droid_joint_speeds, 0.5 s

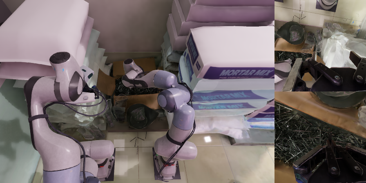R joints -9 31 39 -102 -27 121 14, 581 7 273, -2 -9 -100, -46 88 -7, 8. L joints 4 -53 -1 -121 0 73 -7, 231 260 679, 8 1 -100, -17 99 0, 88. Camera -176 0 1379, 54 -3 -84, -2 -100 2

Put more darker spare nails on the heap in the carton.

[0.11, 0.26, -0.10, 0.20, -0.12, 0.06, 0.02, 1.00, 0.00, 0.00, 0.00, 0.00, 0.00, 0.00, 0.00, 0.00]
